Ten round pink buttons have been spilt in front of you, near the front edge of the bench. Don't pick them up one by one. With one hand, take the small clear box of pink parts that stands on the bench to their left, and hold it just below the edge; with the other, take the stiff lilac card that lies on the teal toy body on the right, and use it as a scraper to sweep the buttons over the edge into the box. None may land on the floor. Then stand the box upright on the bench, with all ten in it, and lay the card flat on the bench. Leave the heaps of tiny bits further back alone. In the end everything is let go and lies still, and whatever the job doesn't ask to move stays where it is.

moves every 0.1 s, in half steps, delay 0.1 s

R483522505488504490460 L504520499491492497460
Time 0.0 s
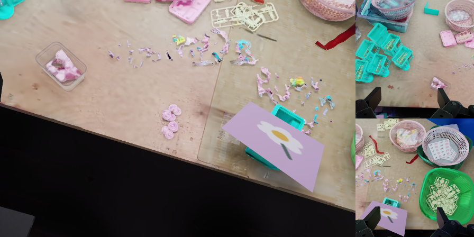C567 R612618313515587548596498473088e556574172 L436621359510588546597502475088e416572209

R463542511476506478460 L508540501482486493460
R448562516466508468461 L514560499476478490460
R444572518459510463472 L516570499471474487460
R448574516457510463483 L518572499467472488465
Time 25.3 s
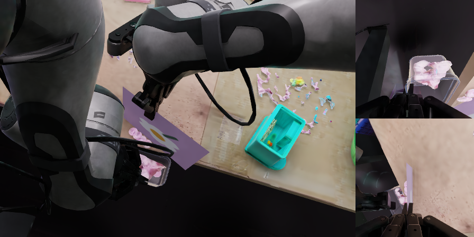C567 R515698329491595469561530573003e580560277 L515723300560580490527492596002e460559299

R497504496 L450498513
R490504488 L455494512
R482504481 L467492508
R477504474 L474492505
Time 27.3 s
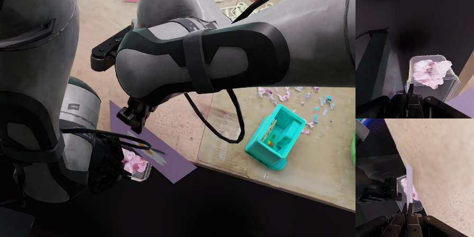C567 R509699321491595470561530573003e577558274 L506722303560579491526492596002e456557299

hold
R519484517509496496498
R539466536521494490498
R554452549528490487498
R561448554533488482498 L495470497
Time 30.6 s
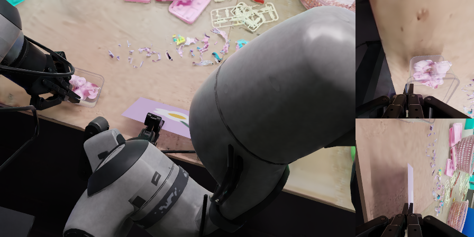C567 R520703327532558575514419556003e558560274 L478706338558581490525493597002e435549290

R475518529520496496498 L499522518
R476516527518496497498 L501522518503500495498
R476512527514498497498 L501520518503500495498
R478506526510500500498 L501518518503500495498
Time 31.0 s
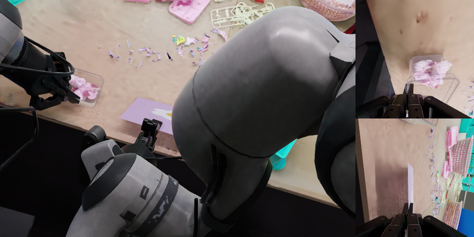C567 R520706328532552579511415552003e555565279 L478707338558581490526493596002e435549292

R479500528508500501498e487518517 L501516518
R481496530508500501498 L501516518
R481496530508500501498 L501516516
R483496528506500501498 L501514514
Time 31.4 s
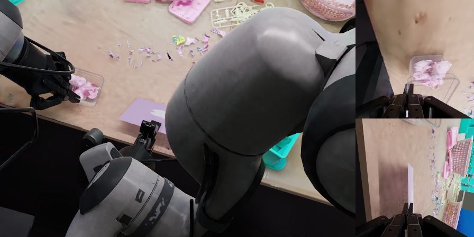C567 R519707328532551580510414551003e554566281 L478707339559580491525493596002e435550293

R484498523 L501512508
R490500514 L503506506
R495502507
hold
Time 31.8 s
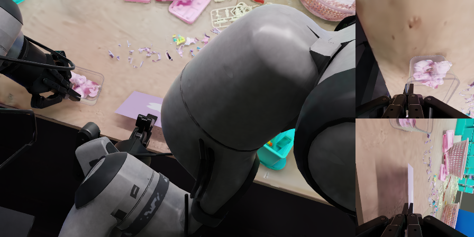C567 R517706331532549581511413548003e553567282 L478709340560580491525492596002e436551296

hold
hold
L499500496
L499500496
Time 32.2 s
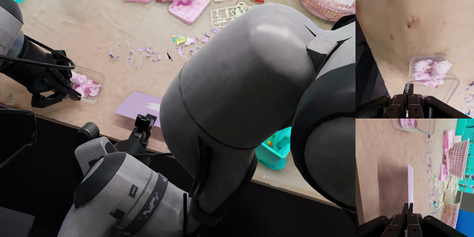C567 R517707331532549581511413548003e553568283 L478709341560579491525491596002e436551297

L499500496
L499500496
L499500496
L499500496
L499500496
L499500496
L499500496
L499500496
L499500496
L499500496
L499500496
R502496500500500500540 L499500496500500500528
R502496500500500500540 L499500496500500500528
R502498500500500500538 L499500496500500500526
R502498498500500500528 L500498502500500500516
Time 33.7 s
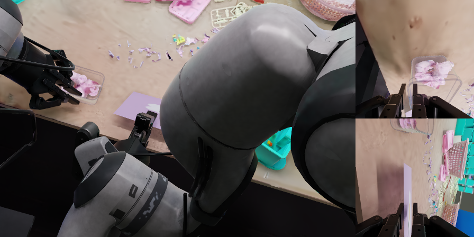C567 R517706331532549581511413548022e553568283 L478709340560579491525492596018e436551297

R502500498500500500519 L501496504502500500507
R501502496500500500509 L501496506
L501496506
L501496506
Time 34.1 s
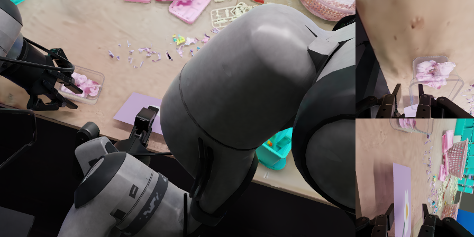C567 R517706331532549581511413548046e553568282 L478709340560579491526492596030e436551297

L501496506
L501496506
L501496504
L501498504
hold
R492500477 L489476504
R484500454 L476452504
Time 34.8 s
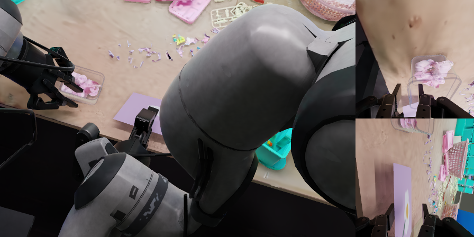C567 R517707331532549581510413548046e553568282 L478709340560579492525491596030e435550295

R479492439 L468426504
R478484437 L463410499
R482480446 L468406490
R489480461 L472416481495496497500
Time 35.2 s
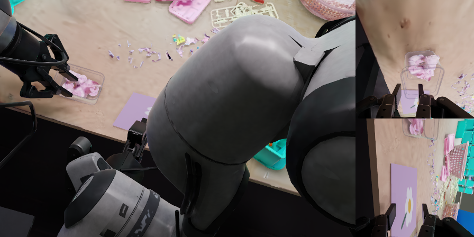C567 R513706323531549581510413549046e550567280 L475701344559580492527489596030e433548288

R495456470 L473410476494498499500
R495432472 L473402476492498499500
R499438482 L478424478494498499500
R503452491 L482450479494496499500
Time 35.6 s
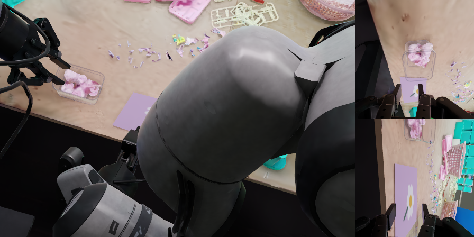C567 R511701318532549581511413548046e549565277 L472688344560580493527489596030e428546273

R508476501 L487478476494496499500
R511494502493500497500 L489496474490498500500
R508504501491500497500 L489502475490500500500
R506506501491500497500 L490502479490500502500
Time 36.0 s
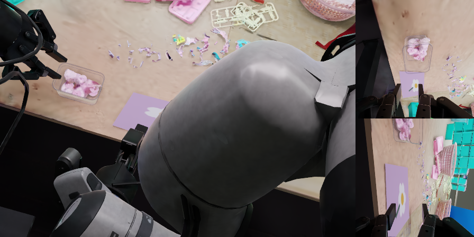C567 R511696317531546583511412545046e550561271 L471684344560580494526488596030e426546265

R504504501494500499500 L492500487492500501500
L495498493
L497498496
hold
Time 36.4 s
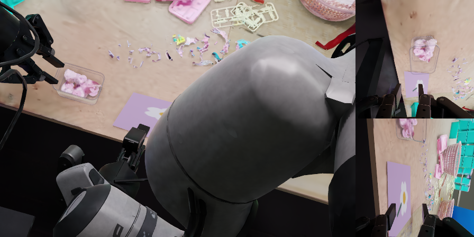C567 R512697317532549581511413548046e552560271 L470684341560580491526492596030e426546265

hold
hold
hold
hold
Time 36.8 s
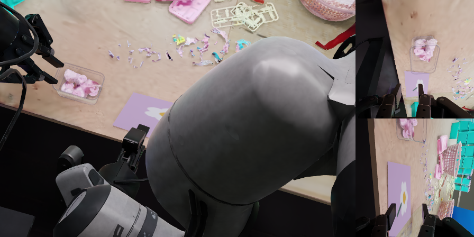C567 R512696317531549581510413548046e552560271 L470684341560580491526492596030e426546265

hold
hold
hold
hold
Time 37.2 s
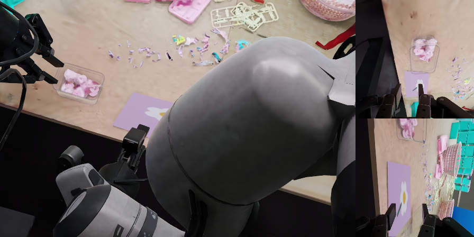C567 R512696317531549581510413548046e552560271 L470684341560580491526492596030e426546265

hold
hold
hold
hold
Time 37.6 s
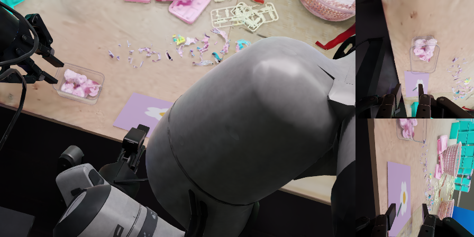C567 R512696317531549581510413548046e552560271 L470684341560580491526492596030e426546265

hold
hold
hold
hold
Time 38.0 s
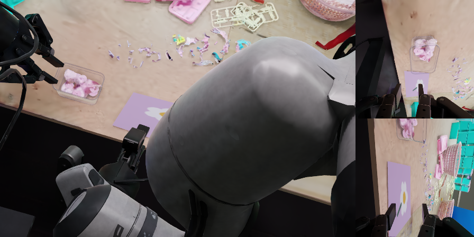C567 R512696317531549581510413548046e552560271 L470684341560580491526492596030e426546265

done
